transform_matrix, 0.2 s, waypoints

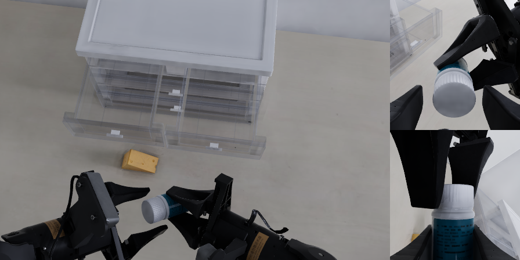R 225 36 236, 36 90 -24, 66 -7 75, 31. L 206 70 253, 47 -72 -52, -82 -56 4, 55. Camera 99 -13 882, 36 5 -93, 14 -99 0
right matrix: -0.656 0.662 0.362 0.225 0.429 -0.068 0.901 0.036 0.621 0.746 -0.239 0.236; gripper: 0.031
left matrix: 0.318 -0.825 0.468 0.206 -0.410 -0.564 -0.717 0.070 0.855 0.036 -0.517 0.253; gripper: 0.055

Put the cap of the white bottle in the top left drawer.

right matrix: -0.657 0.662 0.362 0.225 0.427 -0.069 0.901 0.037 0.621 0.747 -0.238 0.236; gripper: 0.020
left matrix: 0.298 -0.832 0.468 0.205 -0.416 -0.555 -0.721 0.068 0.859 0.020 -0.511 0.253; gripper: 0.056
